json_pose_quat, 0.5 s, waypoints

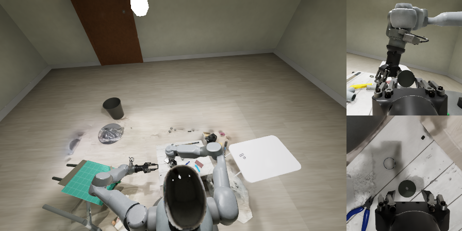R 438 42 37, 0 2 -100, 60 80 2, 63. L 388 173 152, 0 -100 0, -97 0 26, 39. Camera -51 26 1340, 65 -3 -76, -9 -100 -3
{"right": {"position": [0.438, 0.042, 0.037], "rotation": [0.001, -0.319, -0.948, -0.011], "gripper": 0.063}, "left": {"position": [0.388, 0.173, 0.152], "rotation": [0.561, 0.562, -0.430, 0.430], "gripper": 0.039}}

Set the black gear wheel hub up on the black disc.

{"right": {"position": [0.427, 0.048, 0.098], "rotation": [0.027, -0.280, -0.941, -0.189], "gripper": 0.058}, "left": {"position": [0.389, 0.174, 0.152], "gripper": 0.027}}
